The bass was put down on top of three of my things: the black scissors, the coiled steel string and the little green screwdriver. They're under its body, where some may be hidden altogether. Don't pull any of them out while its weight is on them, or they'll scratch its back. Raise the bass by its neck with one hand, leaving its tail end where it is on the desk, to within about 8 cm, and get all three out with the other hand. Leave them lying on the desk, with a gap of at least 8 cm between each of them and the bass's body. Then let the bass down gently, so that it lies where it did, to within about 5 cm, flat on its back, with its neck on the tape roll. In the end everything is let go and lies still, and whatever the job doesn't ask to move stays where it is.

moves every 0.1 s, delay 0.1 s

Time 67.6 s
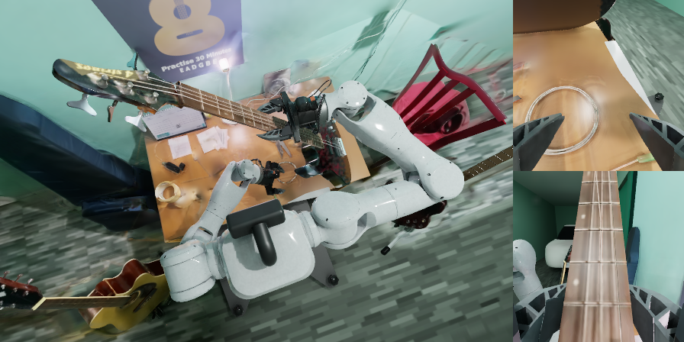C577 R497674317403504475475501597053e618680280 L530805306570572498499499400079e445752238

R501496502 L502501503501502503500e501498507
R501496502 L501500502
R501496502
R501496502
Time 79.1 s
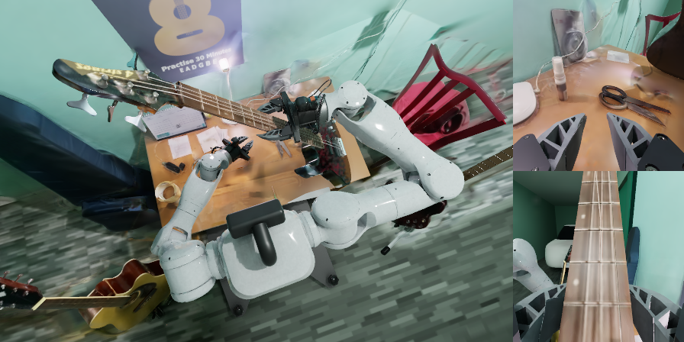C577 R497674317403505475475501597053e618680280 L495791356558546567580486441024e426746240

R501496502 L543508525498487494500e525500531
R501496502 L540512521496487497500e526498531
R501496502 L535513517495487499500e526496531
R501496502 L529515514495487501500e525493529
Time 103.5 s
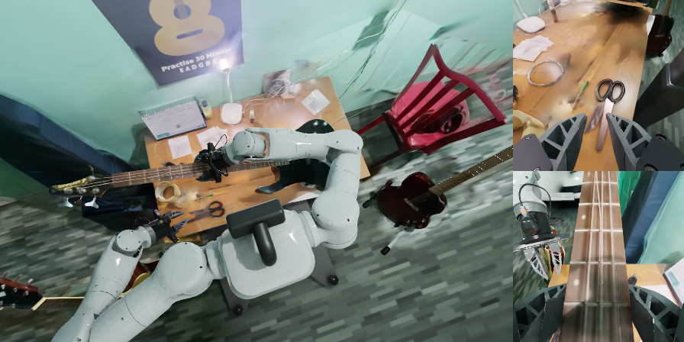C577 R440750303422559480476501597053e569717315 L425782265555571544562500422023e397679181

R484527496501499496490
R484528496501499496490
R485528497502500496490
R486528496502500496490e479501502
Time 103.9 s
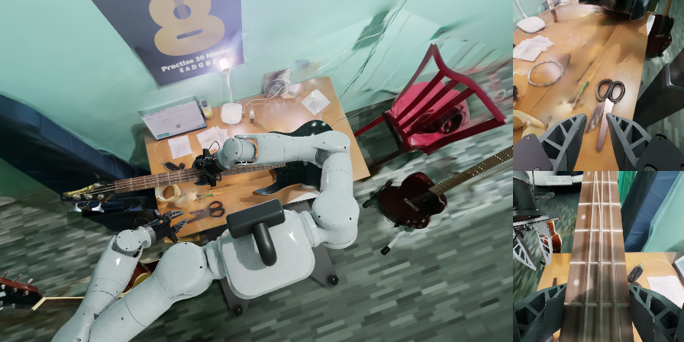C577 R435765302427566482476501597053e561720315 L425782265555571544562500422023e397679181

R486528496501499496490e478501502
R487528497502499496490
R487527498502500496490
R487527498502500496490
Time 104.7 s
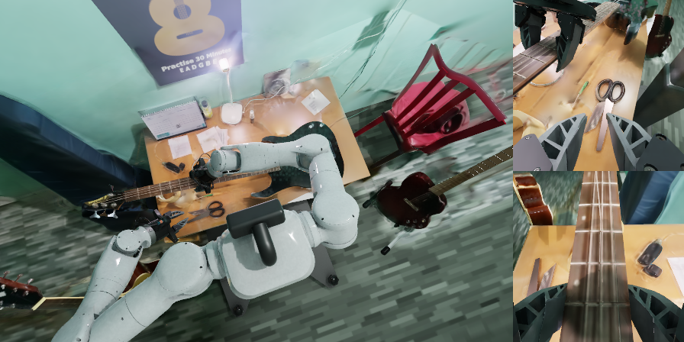C577 R430789301438577484476501597053e547723313 L425782265555571544562500422023e397679181

R492506498501500500490
R492504499
R492501499501500500490e492497502
R492499499e492495502
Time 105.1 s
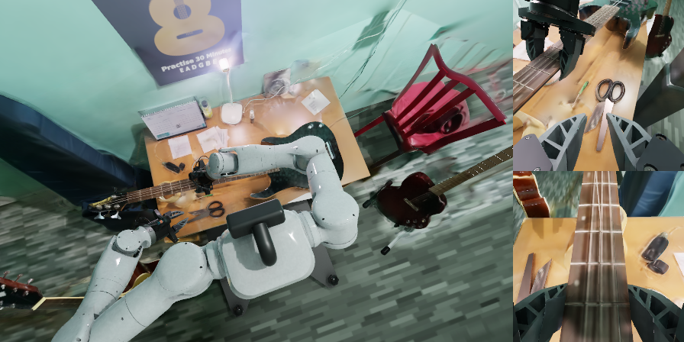C577 R430794300440579485476501597053e545724312 L425782265555571544562500422023e397679181

R493497499
R492496499
R492496499500499501490
R492497499
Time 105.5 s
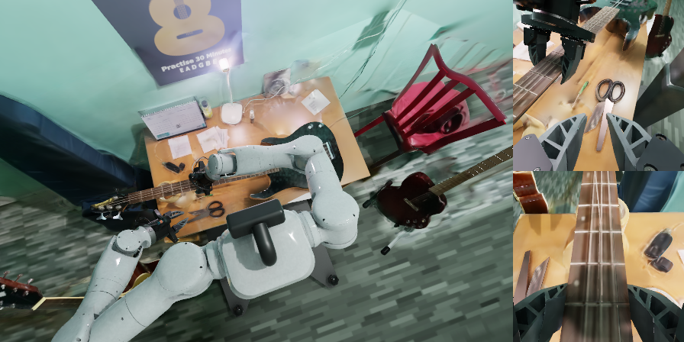C577 R429797300441580485476501597053e543724313 L425782265555571544562500422023e397679181

R492496499
R493493499
R493492499
R493491499
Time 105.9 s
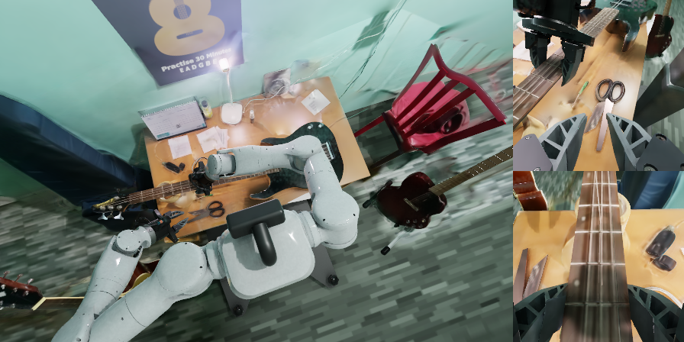C577 R429798300442580485476501597053e542724312 L425782265555571544562500422023e397679181

R493491499
R493491499
R493491499
R493492499
R494492499
R494495499
R494497499501500501490
R494498499
R495500498
R495502498
R496502497
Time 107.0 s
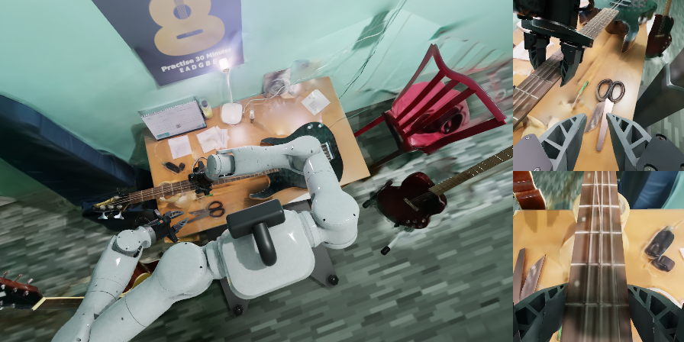C577 R429799301442580486476500597053e541724312 L425782265555571544562500422023e397679181

R496502497500499500490
R496503497
R497503497
R500500500
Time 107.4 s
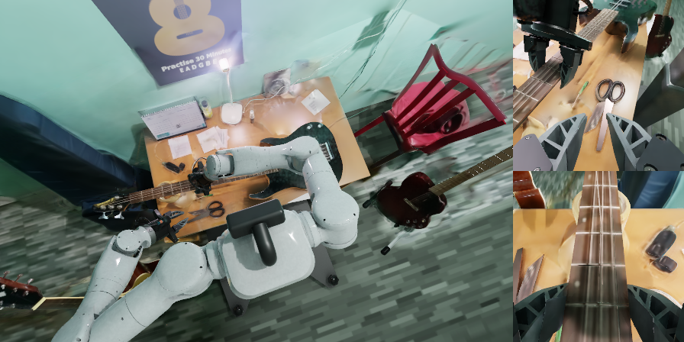C577 R428799301442580485476500597053e540724312 L425782265555571544562500422023e397679181

R500500500
hold
hold
R500499500500500500527
R500498500500500500527
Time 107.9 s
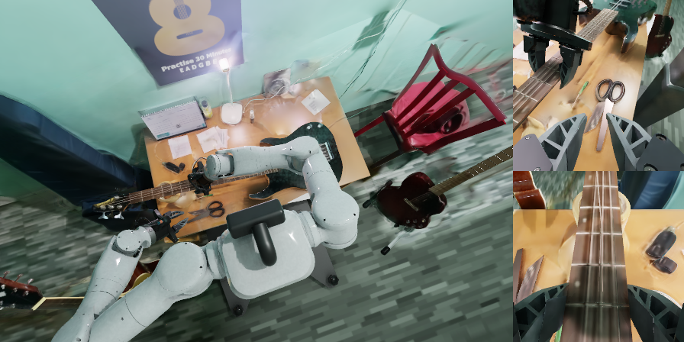C577 R427799301441579485475500597056e540724312 L425782265555571544562500422023e397679181

R502494500500500499522
R508495501500501498505
R514477504
R520462506
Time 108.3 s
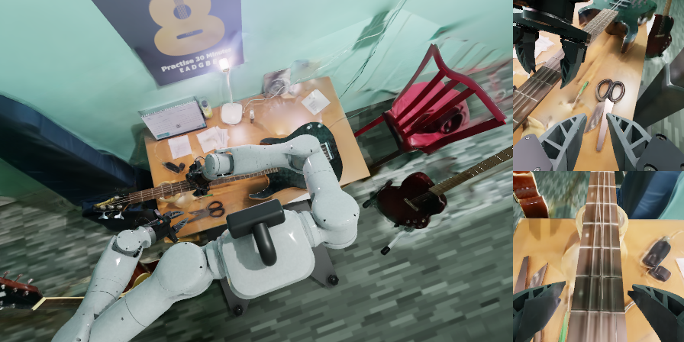C577 R428792300441579485475500597078e543721314 L425782265555571544562500422023e397679181

R525453508
R529453509
R521475508e518482510
R509495505e506489506
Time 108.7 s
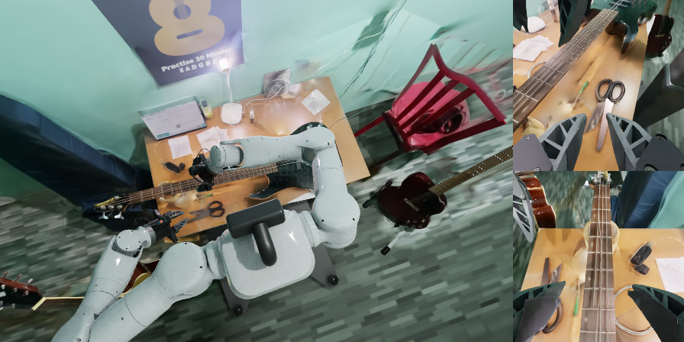C577 R435772302439578485475499597078e551716318 L425782265555571544562500422023e397679181

R507509502500500497500
R507509501
R506509502
R506509502500501497500
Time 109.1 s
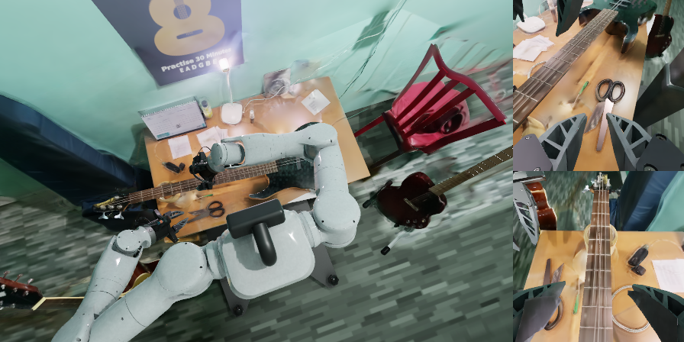C577 R436773303440579485474499597078e552714319 L425782265555571544562500422023e397679181

R505507501
R503504500
R502503500
hold
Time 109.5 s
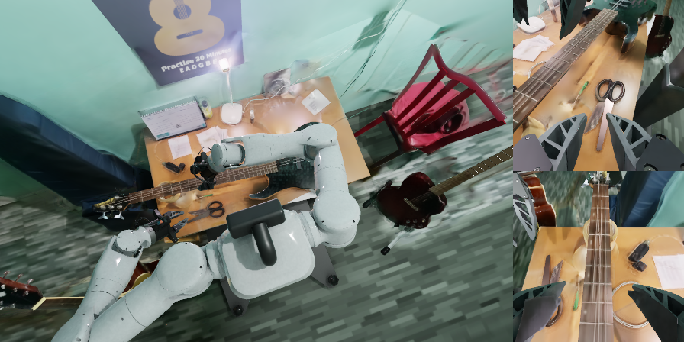C577 R437774303441580485475500597078e552714319 L425782265555571544562500422023e397679181

hold
hold
hold
hold
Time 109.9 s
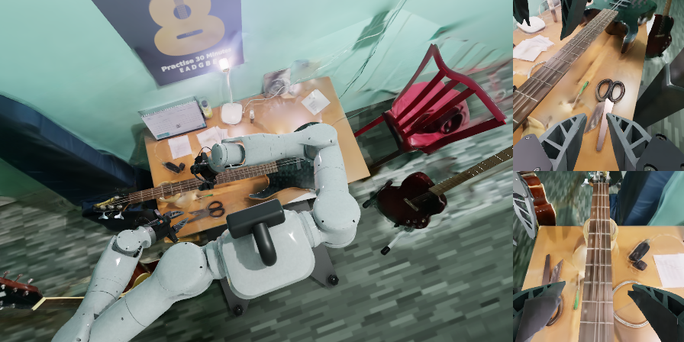C577 R437774303442580485475500597078e552714319 L425782265555571544562500422023e397679181

hold
hold
hold
hold
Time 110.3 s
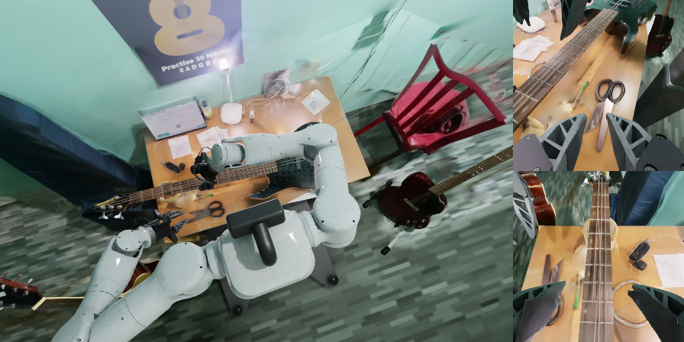C577 R437774303442580485475500597078e552714319 L425782265555571544562500422023e397679181

hold
hold
hold
hold
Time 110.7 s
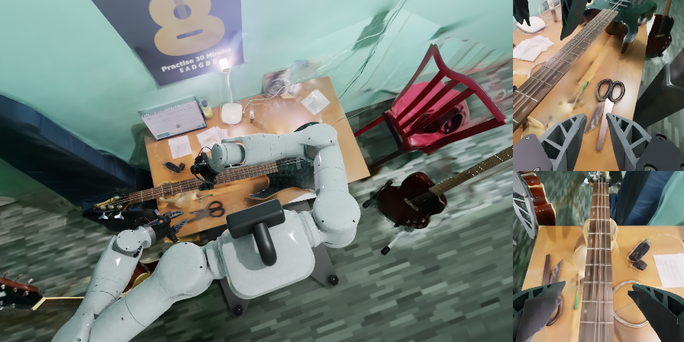C577 R437774303442580485475500597078e552714319 L425782265555571544562500422023e397679181

done
